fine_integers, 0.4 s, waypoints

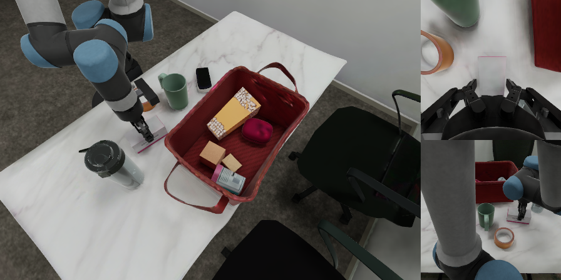R 393 -142 52, 5 0 -100, 98 -17 5, 73. Camera 770 -222 603, -31 33 -89, 74 67 -1
39305,-14161,5238,23736,20016,575,7287

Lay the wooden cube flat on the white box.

42191,-12716,20077,23755,20029,566,7293
